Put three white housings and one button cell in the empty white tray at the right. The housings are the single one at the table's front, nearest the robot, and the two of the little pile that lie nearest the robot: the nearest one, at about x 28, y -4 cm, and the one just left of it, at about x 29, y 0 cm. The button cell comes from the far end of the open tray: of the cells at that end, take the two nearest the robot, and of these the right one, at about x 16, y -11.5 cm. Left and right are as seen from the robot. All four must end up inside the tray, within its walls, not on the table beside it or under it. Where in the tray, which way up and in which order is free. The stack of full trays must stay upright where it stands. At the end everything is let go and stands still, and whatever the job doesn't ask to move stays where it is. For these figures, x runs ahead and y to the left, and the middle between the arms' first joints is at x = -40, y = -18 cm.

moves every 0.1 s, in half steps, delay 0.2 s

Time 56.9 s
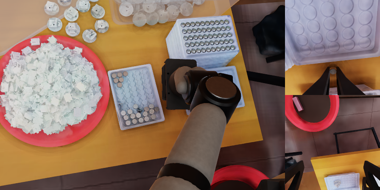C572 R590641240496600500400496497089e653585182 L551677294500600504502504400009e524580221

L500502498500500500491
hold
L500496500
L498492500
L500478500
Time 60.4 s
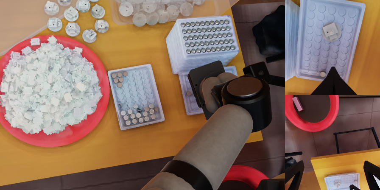C572 R590641240496600500400496497089e653585182 L569667290522597511534503406000e514581221

L480492505504492496537
L458486508506484492537
L427486510508478492530
L411488511508474492510
L421494508506476492500
L429490508509476490500
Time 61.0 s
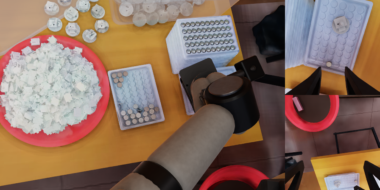C572 R590641240496600500400496497089e653585182 L560663292526594520546506411036e503583220

L429486508509476490500
L434486505509478490500
L423490512508476492500
L423494514507476490500
L431492516507478490500
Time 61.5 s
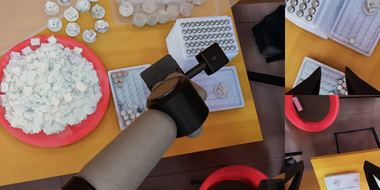C572 R590641240496600500400496497089e653585182 L544658294529590533562509422036e486587215

L435494525509476490500
L438496531511476489500e471526476
L442498531511478489500
L442506535509478490500
L442508541509476490500
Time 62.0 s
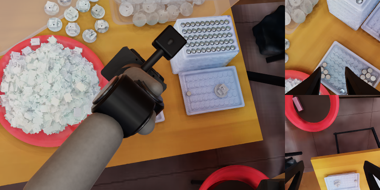C572 R590641240496600500400496497089e653585182 L528656301529584545577508437036e477591210

L448504543509478490500
L452508542509478488500
L452510546511476489500
L454510544511478491500
L468518538509482490500
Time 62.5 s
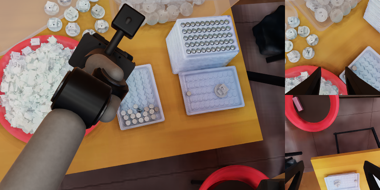C572 R590641240496600500400496497089e653585182 L513657312525578557589505454036e476594208

L478520535506484492500
L487520527504486492500
L493514524504490494500
L493510520506492496500
L497512514504496496500
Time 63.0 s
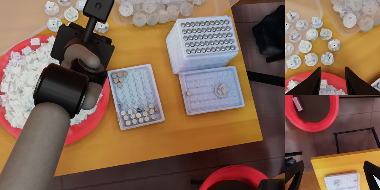C572 R590641240496600500400496497089e653585182 L506661319521574564594502467036e480597210

L501512510
L504512508
L506508508
L506506508
L504506508
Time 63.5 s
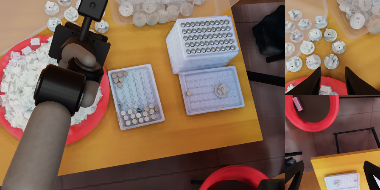C572 R590641240496600500400496497089e653585182 L505665321521573565595501469036e484598211

L502506508502498498500
L504500508
L506498506
L504498504
L500496504
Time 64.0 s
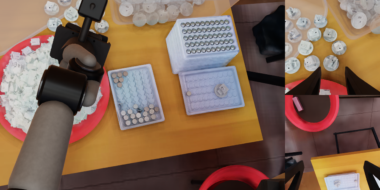C572 R590641240496600500400496497089e653585182 L506667322521573566595500469036e486598212

L500496504
L500496504
hold
hold
hold
L502508508
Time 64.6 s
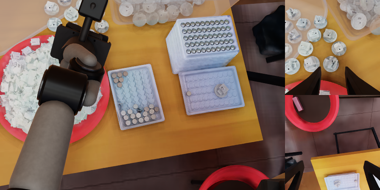C572 R590641240496600500400496497089e653585182 L506667322521572566595500470036e487598213

L503516514504500500500
L507520514
L513520513502502498500
L509514511502500498500
L510506509
L508506504
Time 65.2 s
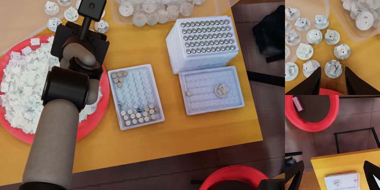C572 R590641240496600500400496497089e653585182 L505671325520571568595501470036e492597215

L506508504
L504510504
L508508504
L510506505
L510506503
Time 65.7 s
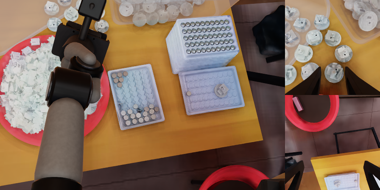C572 R590641240496600500400496497089e653585182 L506673327520570568596501470036e497595218

L506506498
L506510494
L500508496
L500506496
L502504498
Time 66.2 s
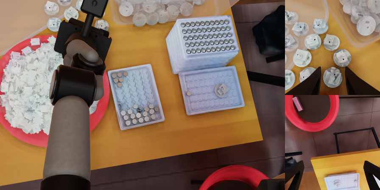C572 R590641240496600500400496497089e653585182 L507673328521570569595502470036e499595218

L500504498
L500504498
hold
hold
hold
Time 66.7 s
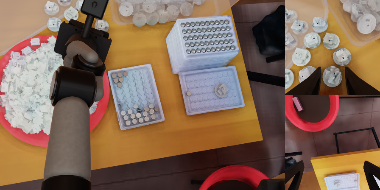C572 R590641240496600500400496497089e653585182 L507673327521570568595501470036e499596218

hold
L500500500500502498464
L500500500502502498464
L496500500502500500477
L500502498500500500493
L496500500500498500493
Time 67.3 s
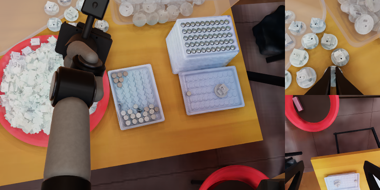C572 R590641240496600500400496497089e653585182 L508673327523569569595500469007e499596218

L496500500500500500493
L496494500
L498490498
L494476496
L492464496
L484452499
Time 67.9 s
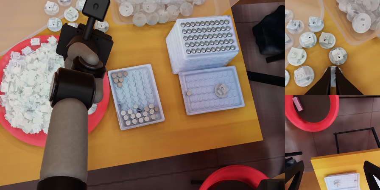C572 R590641240496600500400496497089e653585182 L509673326523570568595499468007e496595217

L482446499
L490470497
L494492498
L496502500
hold
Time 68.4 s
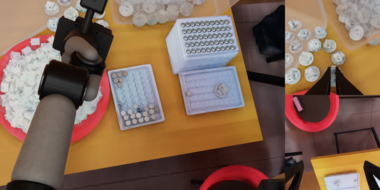C572 R590641240496600500400496497089e653585182 L507663326523569569595500469007e488594215

hold
hold
hold
L512494495
L522490491
L541482482500502500493
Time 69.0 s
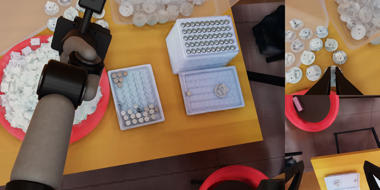C572 R590641240496600500400496497089e653585182 L506664325522569569595501469007e487594214

L544480470500504500493
L544478458
L539476452498502502493
L530482458
L532478458498504500493
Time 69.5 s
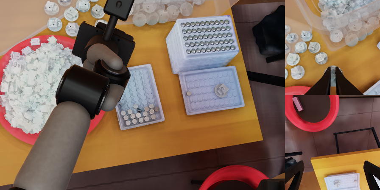C572 R590641240496600500400496497089e653585182 L518657319523569569594501467007e482596211

L535476452
L535478450498504500493e479522475
L539480450498506500493e485526475
L537480448
L534478454500502500493
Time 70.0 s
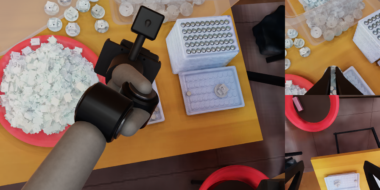C572 R590641240496600500400496497089e653585182 L529650308527569567593501462007e478600205

L548484460498504500493
L558498463498504498493
L572502462498506496493
L571508476e563550485
L569514492500502498493e564536495
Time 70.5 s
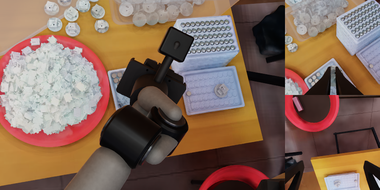C572 R590641240496600500400496497089e653585182 L541647298528570566591502459007e483612200

L570514496
L570524498498506498493
L570532504498506498493
L564528507e564516501
L566524511502506498493e568516500
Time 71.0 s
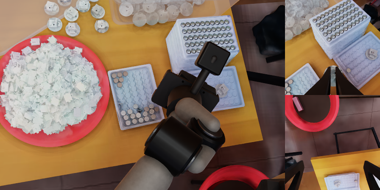C572 R590641240496600500400496497089e653585182 L556653297530570565590501457007e496618200

L570530508500506496493
L558536505
L534520502
L524516503e534510492
L524520505500504498493e537512490
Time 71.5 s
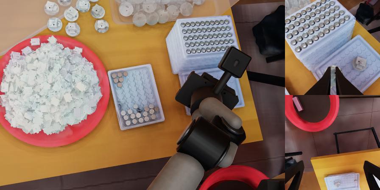C572 R590641240496600500400496497089e653585182 L568661299531570564589502455007e508620201

L528524501498504496493
L518522503
L512514505
L508512504
L508506504e520508491
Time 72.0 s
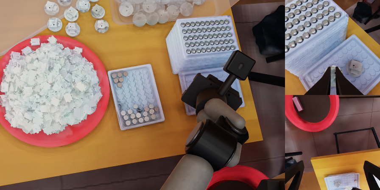C572 R590641240496600500400496497089e653585182 L572665300532570564588502453007e513621200

L502510504e521510489
L504512500
L506510500
L502508504
L500506504
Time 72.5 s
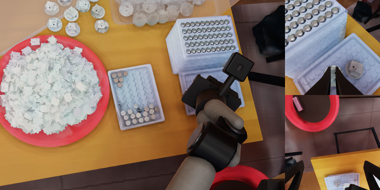C572 R590641240496600500400496497089e653585182 L573668300533570564588502452007e516622199

hold
L502498502e508504494
Le508504494
hold
hold
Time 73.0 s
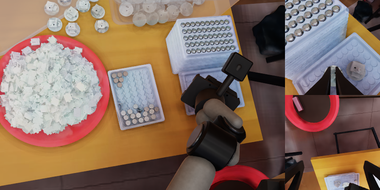C572 R590641240496600500400496497089e653585182 L573669300533570564588502453007e517622199

hold
hold
hold
hold
hold
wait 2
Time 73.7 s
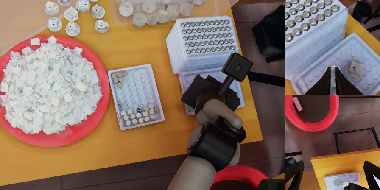C572 R590641240496600500400496497089e653585182 L573669300533570564588502453007e517622198

hold
hold
L500500500500500500521
L500500500500500500521
L500500500500500500518
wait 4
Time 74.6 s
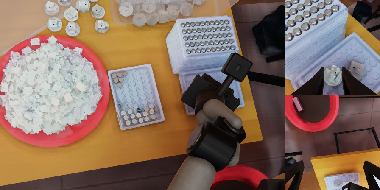C572 R590641240496600500400496497089e653585182 L573669300533570564588501453026e517622198

L498492498
L496482496
L486464491500498500500
L475456487500496500500
L447456487500492500500
L426458490502488500500e481524471
L416472496502486502500e483522471
